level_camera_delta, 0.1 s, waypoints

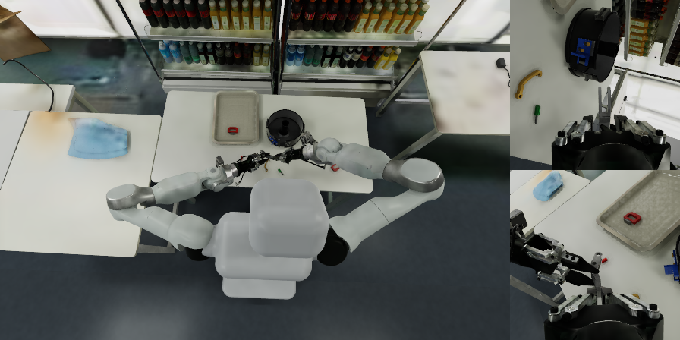R 74 1138 450, -74 66 14, 51 41 76, 8. L 48 1138 455, 82 33 47, 14 -91 40, 33. Camera 1303, -1 95 32, 100 1 0

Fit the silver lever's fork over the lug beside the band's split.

R500500500500500500492 L485495495500500500501
